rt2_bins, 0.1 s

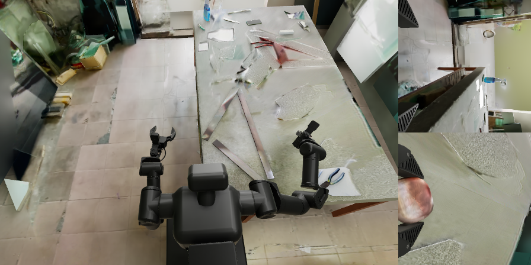R 465 -700 76, 48 -51 -71, -73 -69 0, 69. L 591 234 103, 96 -14 -24, -15 -99 -2, 108. Camera -192 28 1316, 51 -2 -86, -5 -100 -1

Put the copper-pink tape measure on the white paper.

0 109 113 128 128 128 114 189 128 128 128 128 128 128 0
